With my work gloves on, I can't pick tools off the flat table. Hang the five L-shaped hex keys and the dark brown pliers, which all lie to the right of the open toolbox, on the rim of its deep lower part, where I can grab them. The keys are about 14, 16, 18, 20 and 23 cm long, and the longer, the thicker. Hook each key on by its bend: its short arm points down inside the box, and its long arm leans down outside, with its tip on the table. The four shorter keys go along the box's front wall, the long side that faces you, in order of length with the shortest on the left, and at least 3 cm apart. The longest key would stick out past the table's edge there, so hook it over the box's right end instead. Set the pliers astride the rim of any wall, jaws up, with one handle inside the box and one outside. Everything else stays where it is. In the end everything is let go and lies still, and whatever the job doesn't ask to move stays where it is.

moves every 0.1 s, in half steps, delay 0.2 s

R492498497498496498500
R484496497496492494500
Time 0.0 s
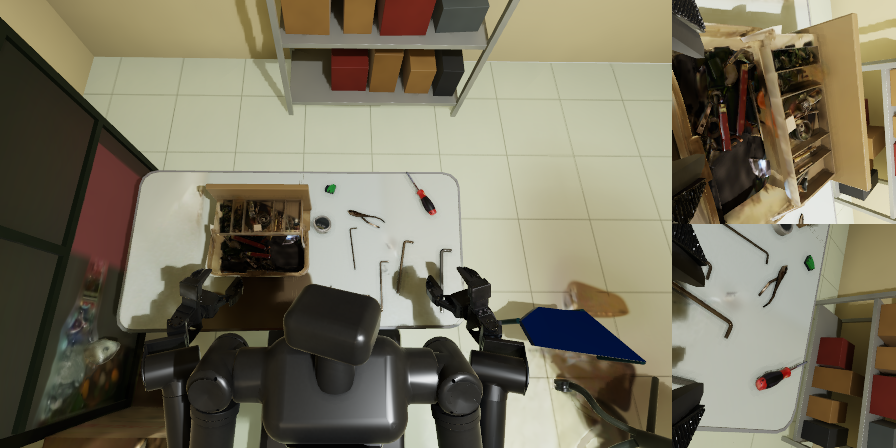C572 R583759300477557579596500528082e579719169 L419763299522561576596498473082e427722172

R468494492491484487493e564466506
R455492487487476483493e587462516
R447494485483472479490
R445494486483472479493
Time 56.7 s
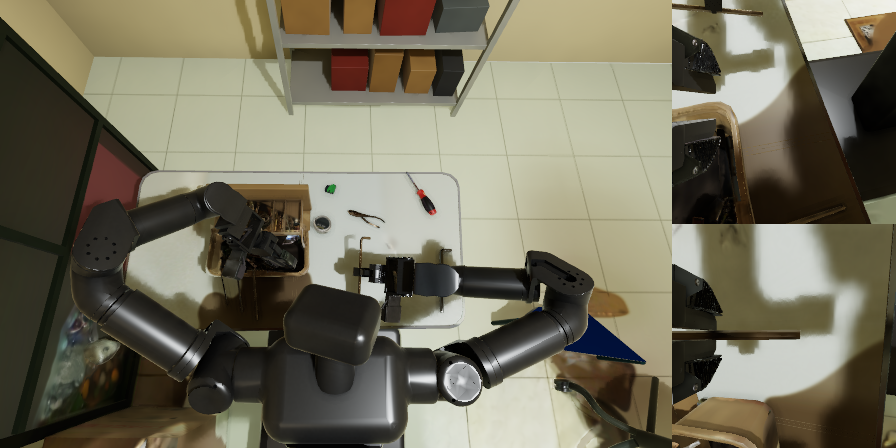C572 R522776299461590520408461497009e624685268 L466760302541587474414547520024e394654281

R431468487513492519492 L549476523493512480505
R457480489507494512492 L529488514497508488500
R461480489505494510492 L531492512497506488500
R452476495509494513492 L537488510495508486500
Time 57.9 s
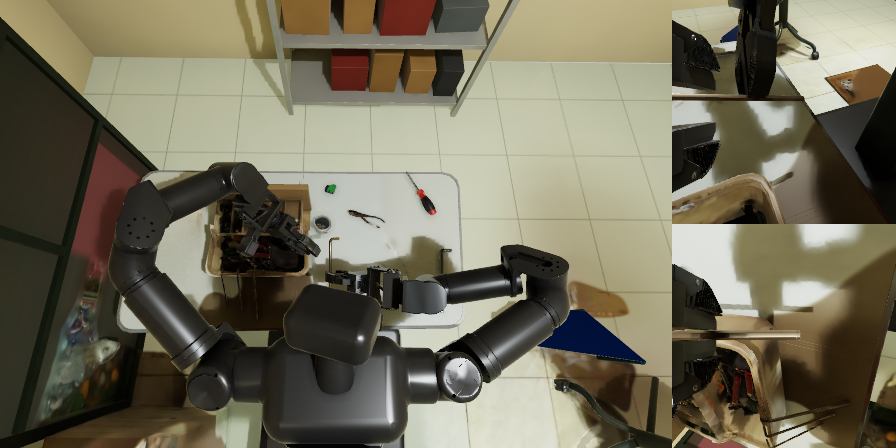C572 R498766295439575526421442482009e618689276 L486753308559571460433570526030e405662294

R488492499 L510500501
R490494499 L508502501500502498500
R490492499502500502492 L508500501
R492492501 L506502498500500498505
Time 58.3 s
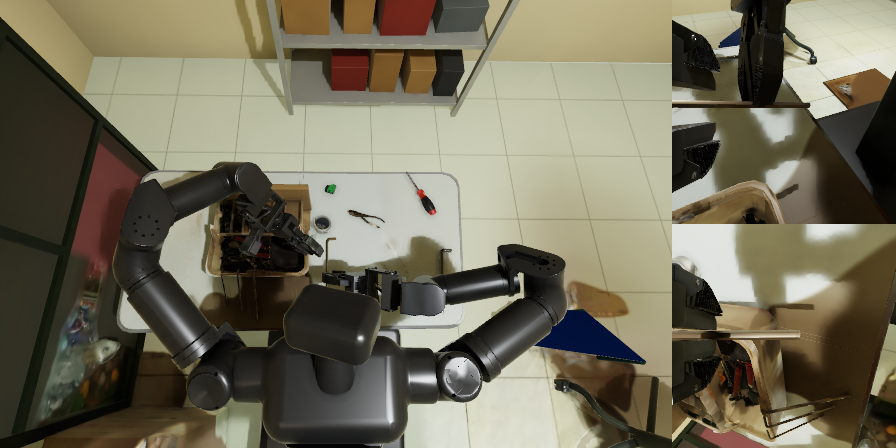C572 R496765294437573527422441480009e617690277 L488753308560569459435571527030e406663295

R494494502 L506502498498500498505
R496496502
R498496502
hold
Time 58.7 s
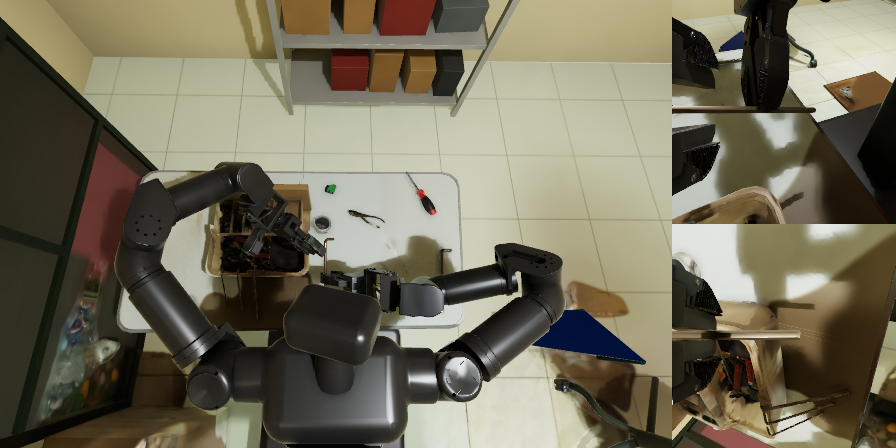C572 R494764294437573527422440479009e617691278 L489753308561568459436573526033e407664295

R500496502
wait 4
L504506496
L508512495
L519524483500502500495
L528534476500502500495
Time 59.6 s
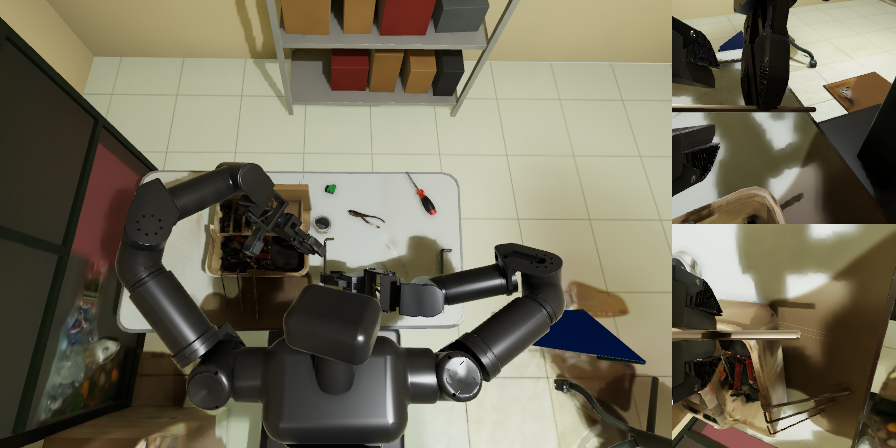C572 R494764294437572527423440479009e617691278 L490754308561568459436573526034e407664296

L528534474500502500493
L522530477500500500495
L513516487
L505506492
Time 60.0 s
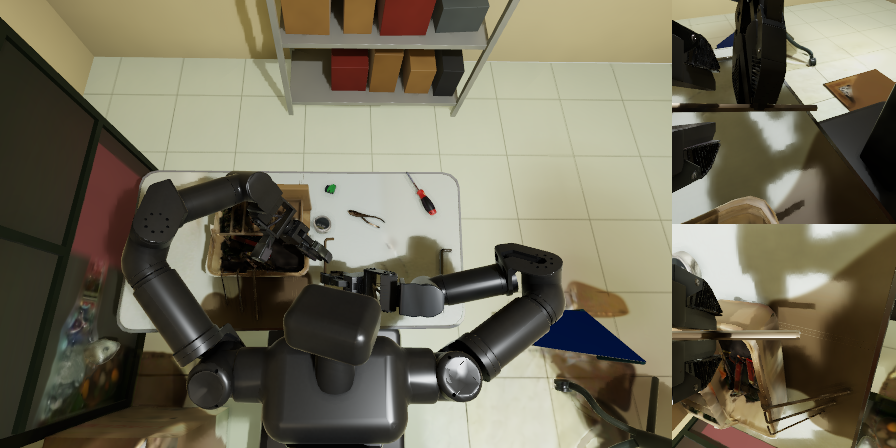C572 R494764294437572527423440479009e617691278 L495760305560568459437572528029e408667297

L500502498500500500473
L500502498500500500473
L500502498500500500482
L502500498498500500493
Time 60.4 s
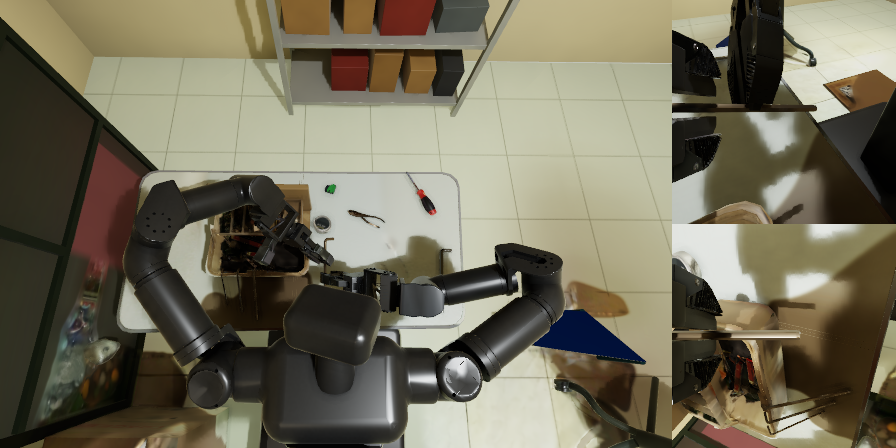C572 R494764294437572527423440479009e617691278 L496761304560568459437572527013e409668297

L502500498498500500493
L500500498500500500493
R498500500500498502516
R498500500500498502516
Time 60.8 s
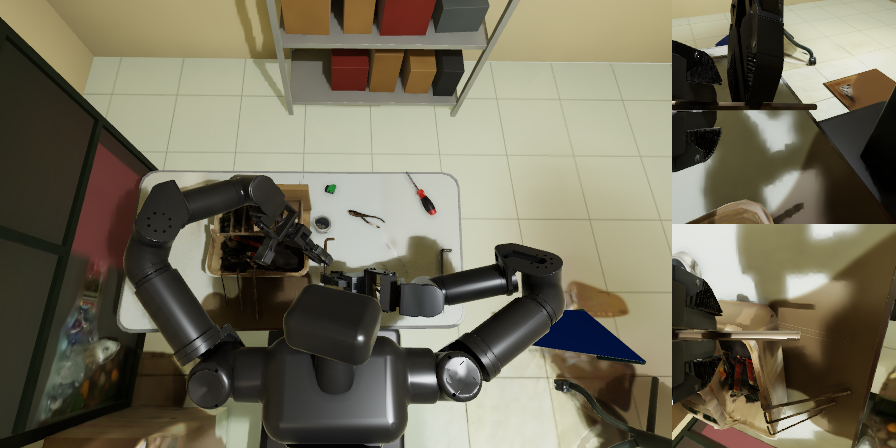C572 R494764294437573527422440479009e617691277 L496761304560568459437572527008e409668298

R500500502500500500513
R502502500500500498506
hold
hold
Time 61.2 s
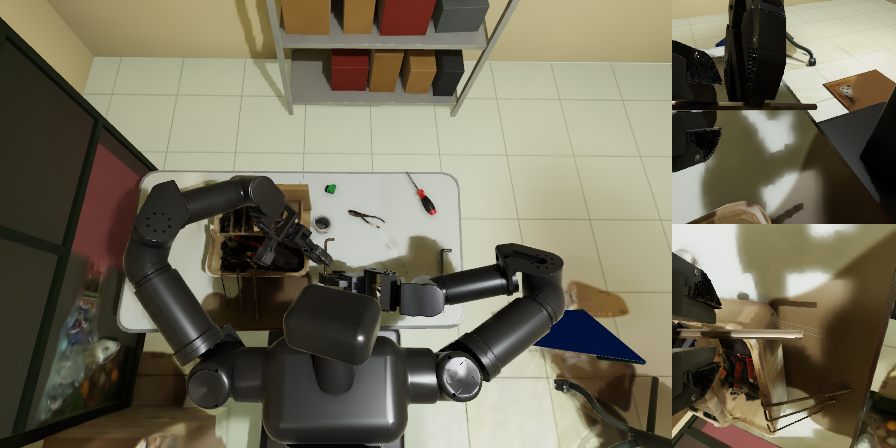C572 R494764294436572527423440479022e617690277 L496761303560568459437573527008e409668297

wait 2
R508492495
R517482491
R532470496498506500500 L496502498
R544464501496508500500 L492504497500498504493
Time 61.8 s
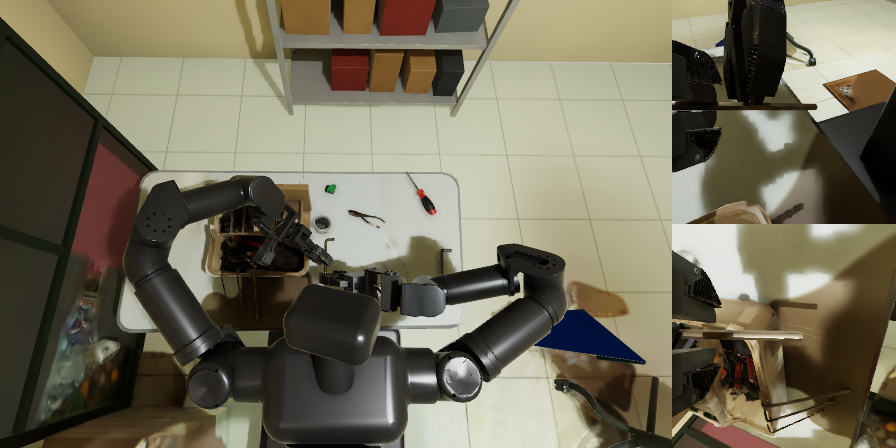C572 R495763294436572527423440478023e618690276 L496761303560568459437573527008e408668297

R538488529492518499500 L484508495501496508493
R527510554490528499500 L478510493503494510493
R522526566488532497500 L475510490503492512493
R518532563486532497500 L475510490503492512493
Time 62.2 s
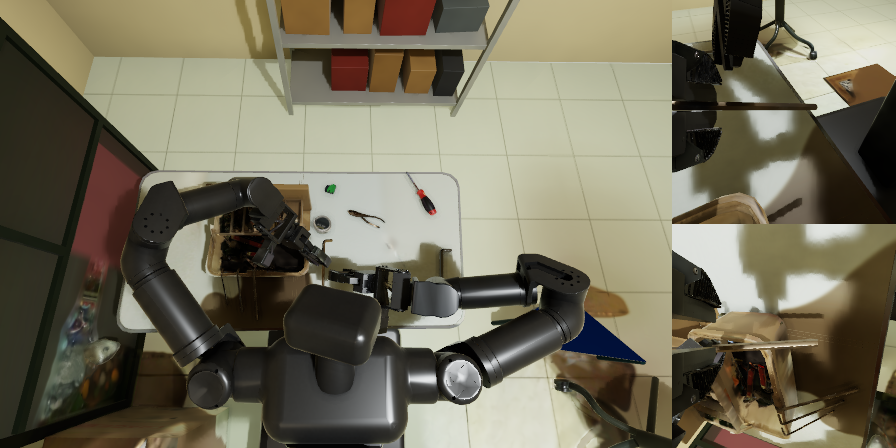C572 R502759297439574530421439489023e623686269 L494763303558571460433569527008e407667297

R511522545492522497500 L482506493501496508493
R513522545492522497506 L482508493501496508493
R516528555486530497506 L477512490503494510493
R513520543490522497505 L483508491501496508493
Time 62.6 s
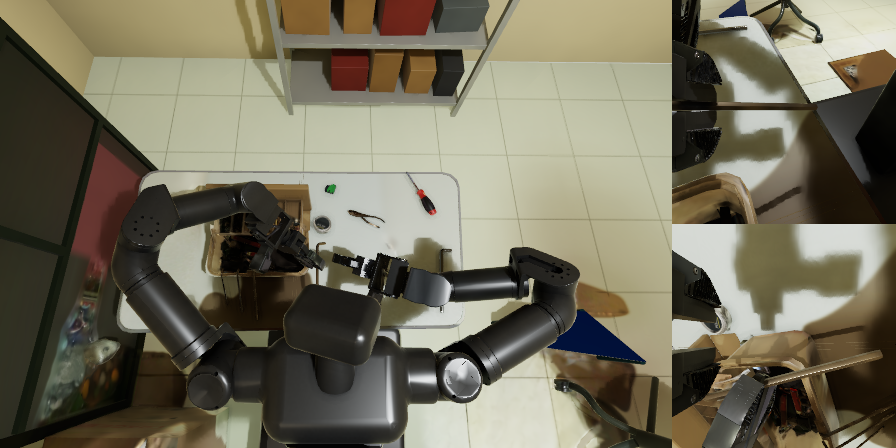C572 R506764308447577535420441509024e620688273 L489765301554576464427563525008e404664294

R509520543492522497500 L482506493501494508493
R515530553486530497500 L476510492503492512493
R516530561486536497500 L471512488503492512493
R518528563486536497500 L473512488503494512493
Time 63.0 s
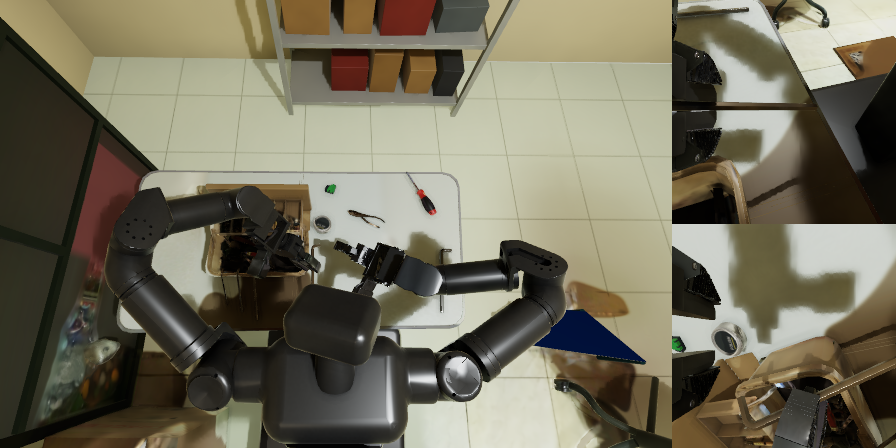C572 R508769318455581537423444529029e616690278 L485767299549581468421557524008e402663292

R514528557484536497505 L473512488503492514493
R516526559486536497505 L473512488503492514493
R513524553486536497505 L471512488503492512493
R515524551484536497500 L471514488503492512493
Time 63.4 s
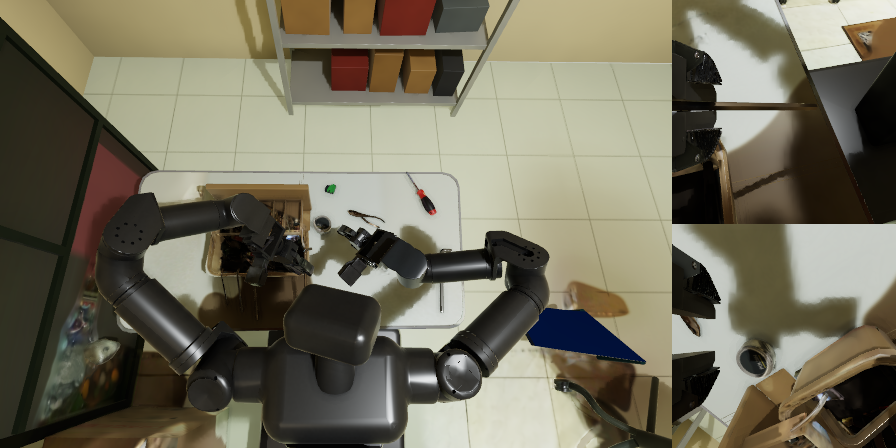C572 R512775330467586538432450554031e609694285 L479770297542586473415548521008e398661289

R513522549486536497500 L473514488503492514493
R515522549486536497500 L473512488503494514493
R511522543484536497500 L473512488503494512493e483502483
R513520543484538497500 L471512488503492512493e481504483
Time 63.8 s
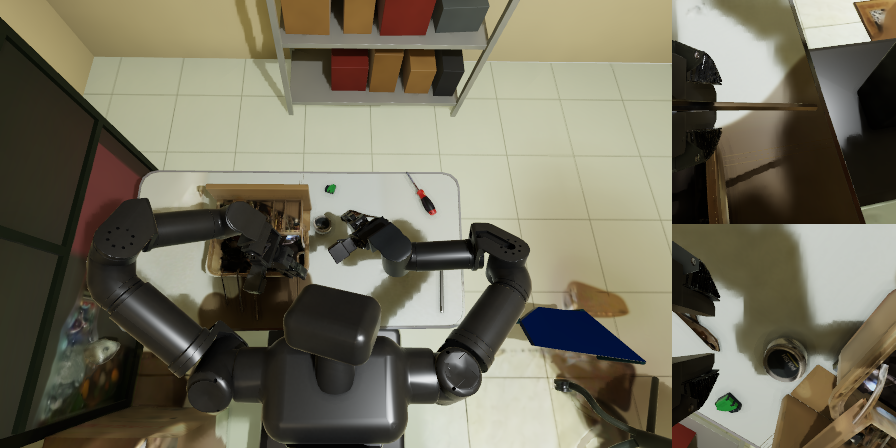C572 R514779340479591536448459575035e601699290 L473773295535591477409539517008e396659286

R512518539486536497505 L473512486503492512493
R512518537486536497505 L473512486503492514493
R510518533484538497506 L473514488503492514493
R510518533484538497500 L473514488503492512493
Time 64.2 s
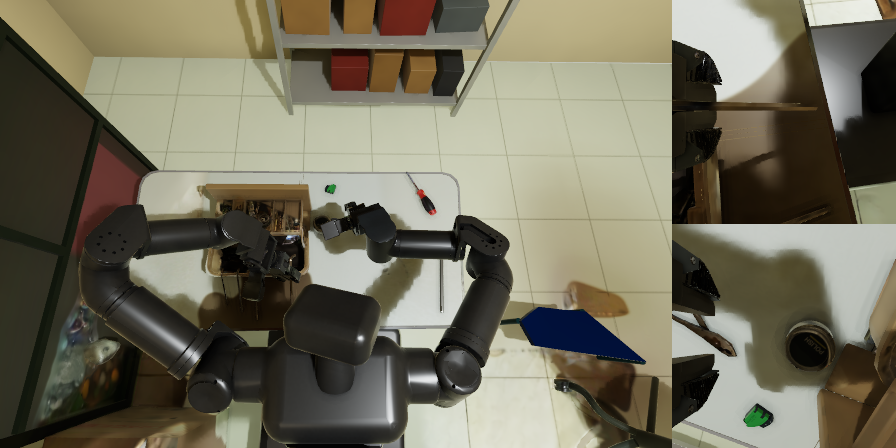C572 R516783348489595529469469590037e591703295 L467776293526595482405529514008e393659283

R510516531484536497500 L471512486503492512493
R512514527484536497500 L471512486503494514493
R510514525484538497500 L473514488503494514493
R511514523484538497500 L473514488503492514493
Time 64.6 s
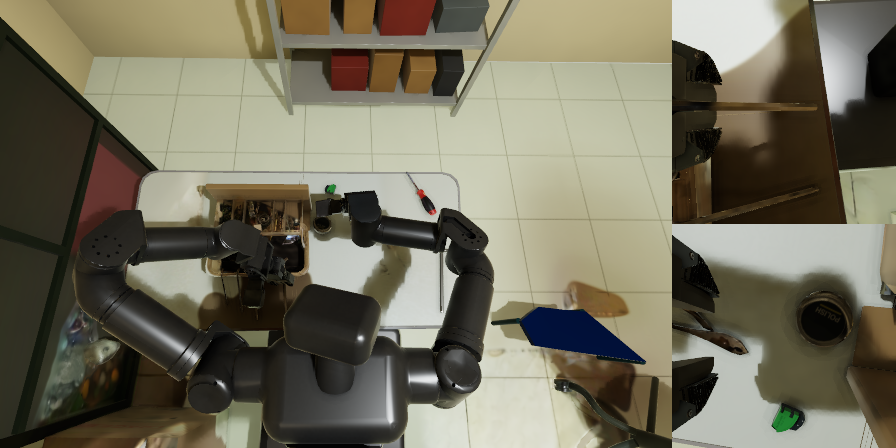C572 R518786354498598520493480598041e580705299 L461778291518597485402519509008e391659281

R509512519486536497505 L473512486503492512493
R509508515488532497505 L477510488503494510493
R507506509490524497500 L483508491501496508493
R508506507490520497500 L484508493502496506493
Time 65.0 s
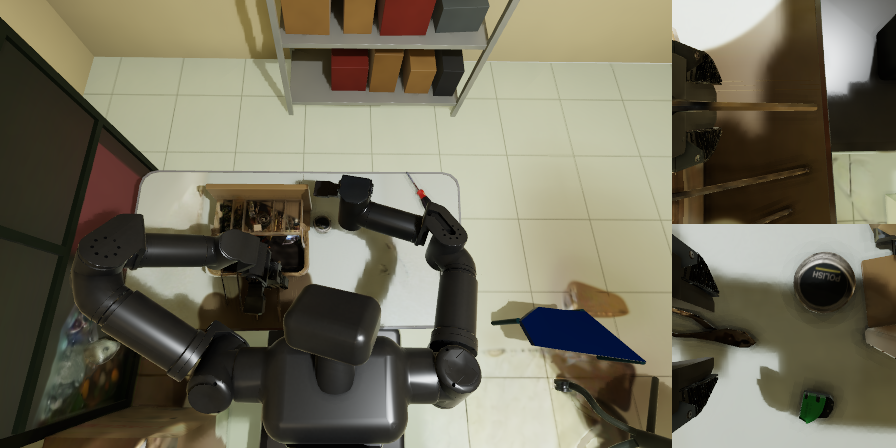C572 R519788358503599510517490598043e569706301 L455781288509599489401509504008e390659280

R506504506492516499500 L486508495502498506493
R504502506494514500500 L488506493502498506493
R504502504494514498500 L490504495
R502502502494512498500 L490504493500498504493
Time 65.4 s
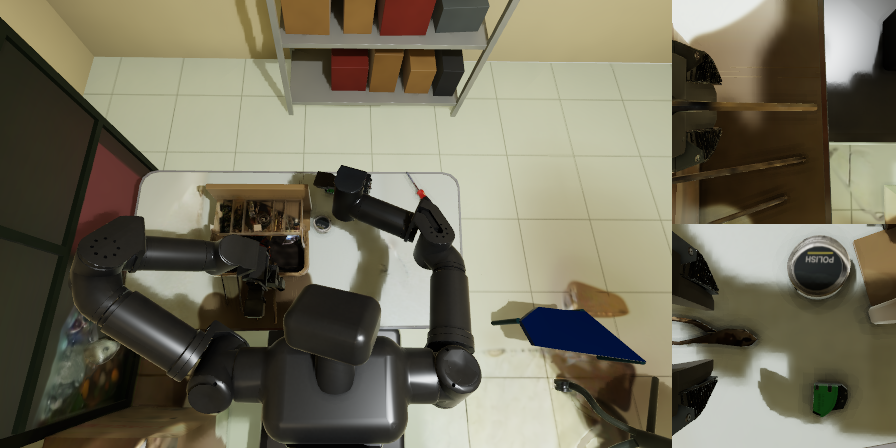C572 R520790359505600503530496595046e561706302 L452782288504599490400504502008e390659279

R504502502494512500500 L490504495500496504493
R506502502494514500500 L492506495502498504493
R504502502498510500500 L494504496
L498502496
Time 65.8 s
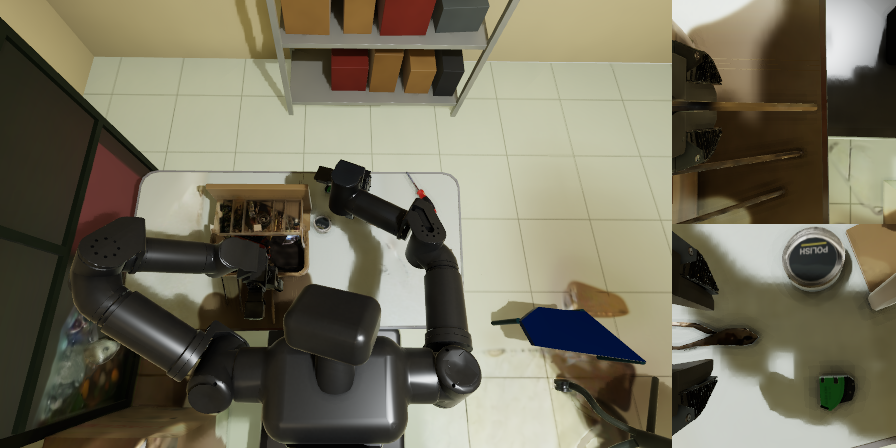C572 R520790360506600498538499593046e556705302 L450783287501600491400502500008e389660279

Re498490504
Re498490504
R506498502
hold
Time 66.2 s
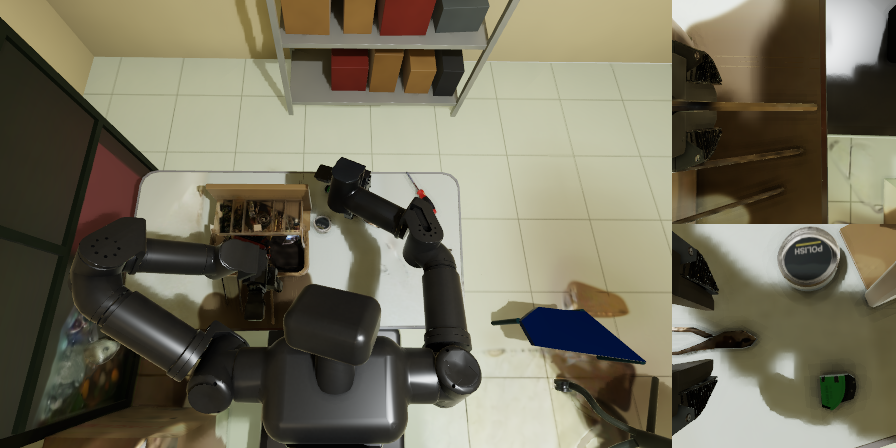C572 R519790360506600498541500591046e555704303 L450783287501600492400501500008e389660279

R500502496
hold
hold
hold
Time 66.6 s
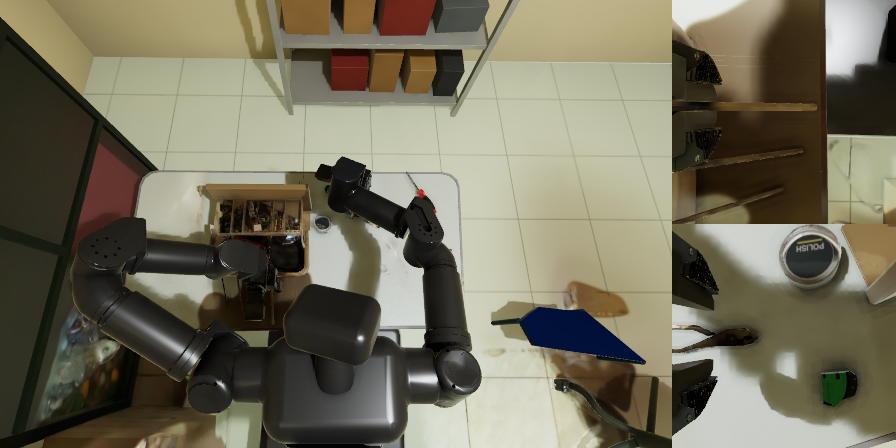C572 R520790360506600498541500591046e555704303 L450783286501600492400501500008e389660279

hold
hold
hold
R500510500 L500502500
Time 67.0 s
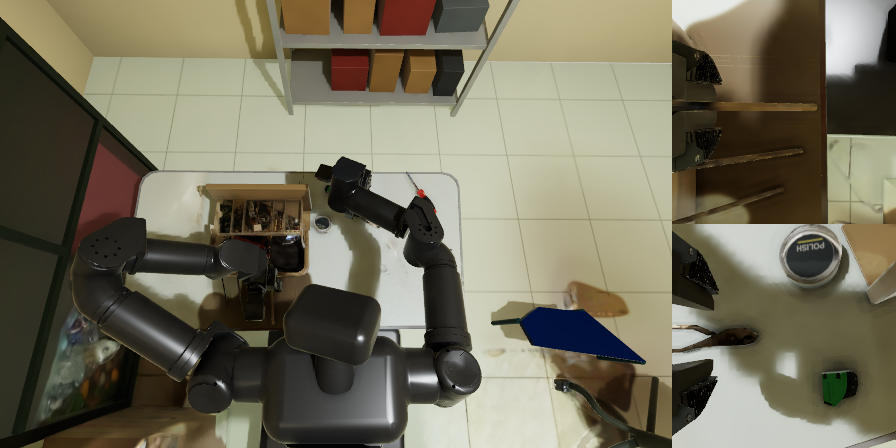C572 R520790360506600498541500591046e555704303 L450783286501600492400501500008e389660279

R500520500
R500544498 L500506500
R496560498 L500510500
R498558494498500500493 L500514500
R498548496498500500493 L500516502
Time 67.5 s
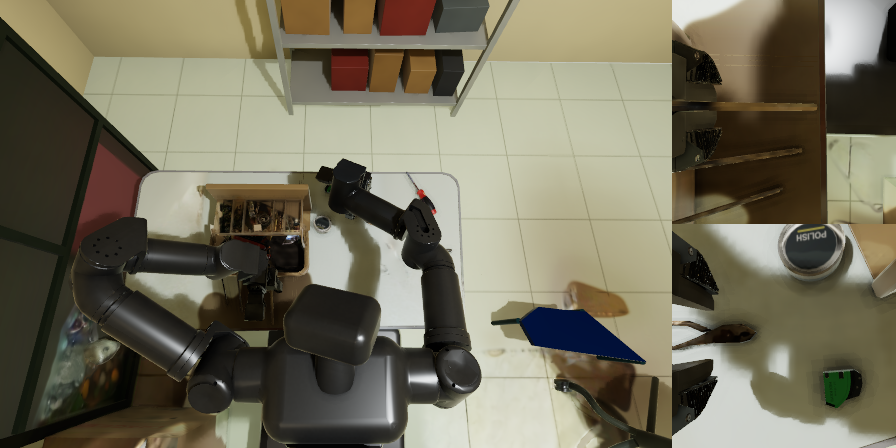C572 R521795361506600498541499591046e554706302 L450784286500600492400500501008e390660280

R498530498498500500494 L500516502
R498518498 L502516502
R498512500 L502514502
R496512498 L500512502
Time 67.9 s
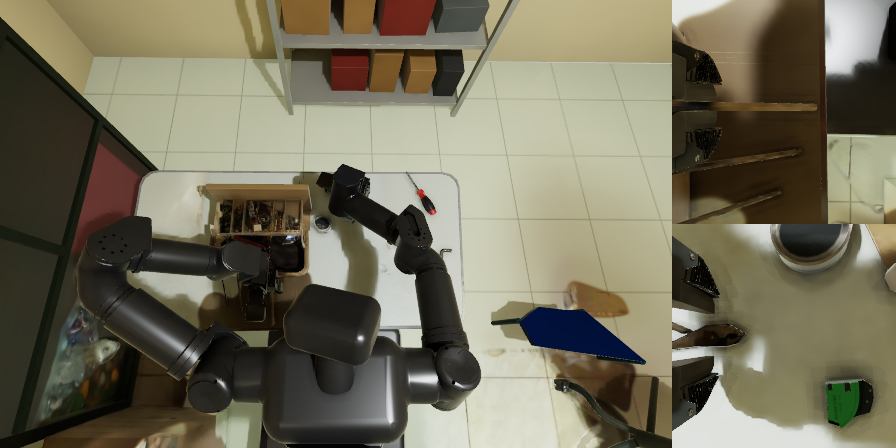C572 R521803360507600498541499591040e550710300 L450787286500600491400500500008e390662281

R496508498 L500510502
R496504498 L502508502
R496504498500500500461 L502504502500498500515
R496504498500500500461 L502500502500498500515
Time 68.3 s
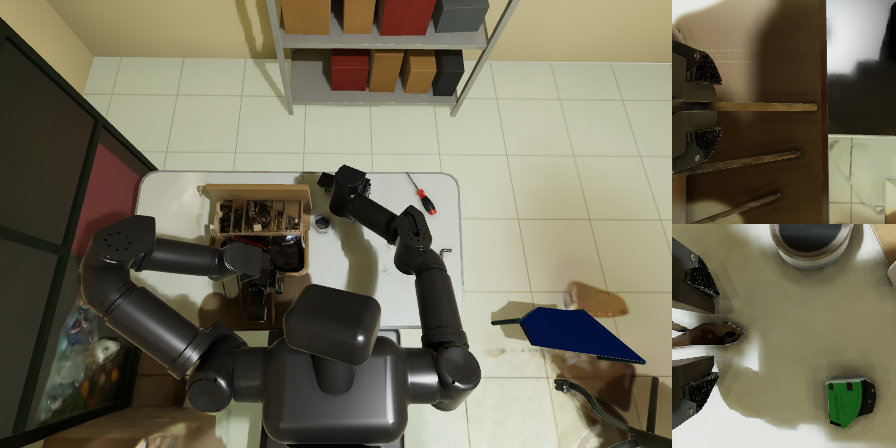C572 R521805360506600498541499591039e550710300 L450789286500600491400500500008e391663283

R496502498498500500471 L500500502500500500512
R496500498498500500479 L500500502500500500505
R496500498500500500479
R498500500500500500479
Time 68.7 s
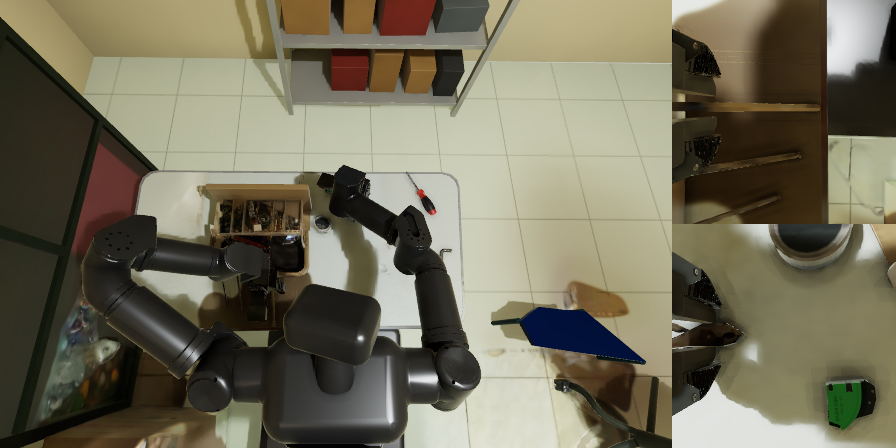C572 R521805360506600498541499591022e550710300 L450790286500600491400500500020e391664283

hold
hold
R498486500 L500486500
R498472500 L500472500
R504436504 L496440502
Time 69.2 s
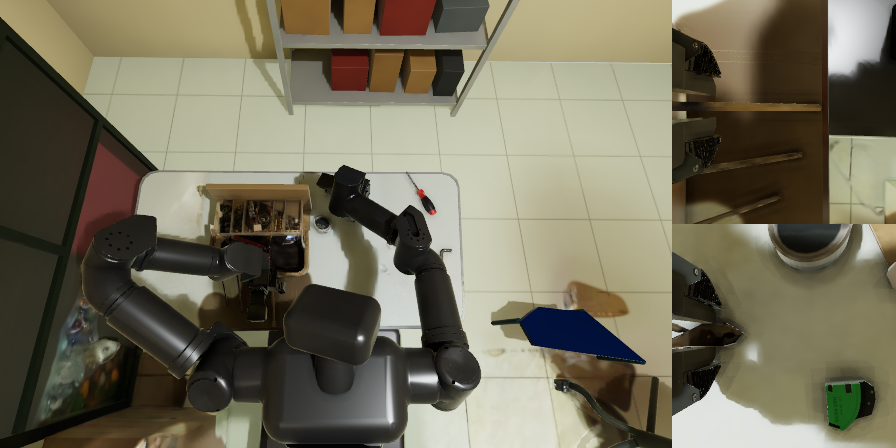C572 R520805360506600498541500591022e550710300 L450789286500600491400500500021e391663282

R508408507 L494416502
R501388508 L472414506
R500384506 L448424505
R501400508 L436448504e446504402
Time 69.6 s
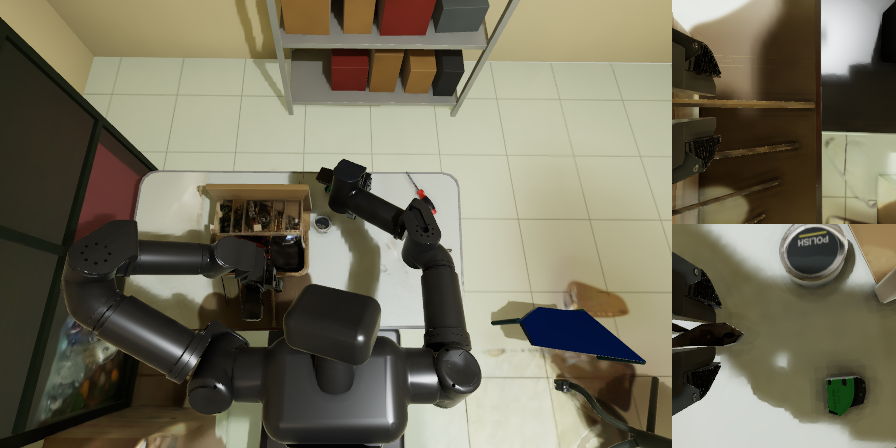C572 R520792359506600496541501591022e555704303 L448777286500600490400500500021e387657274

R503416508504498502490 L435464508e454516411
R504424504e525442510 L433474508
R504452504e514456505 L459484507
R502460506505498508490 L458482505
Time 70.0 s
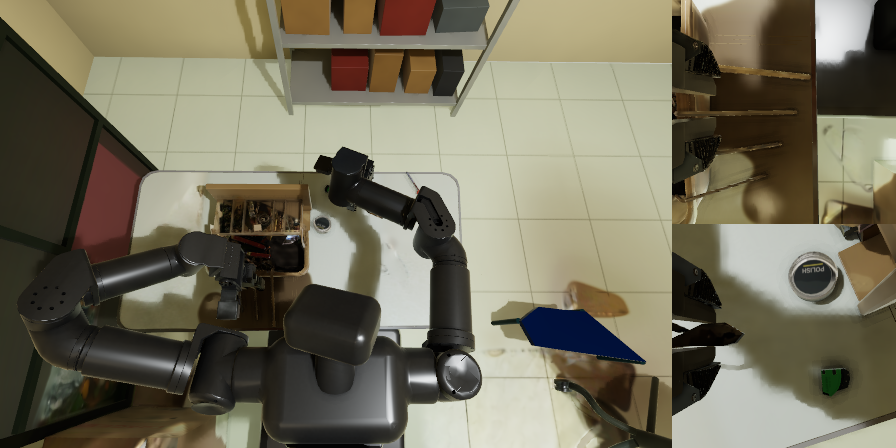C572 R520773359505600497540501592022e560693305 L436767286500600490400500501021e378656257

R500462496505496516490 L442478500
R496456498507496518490 L433476506
R485470489508494527490 L442478504
R479484481510492535490 L452480503
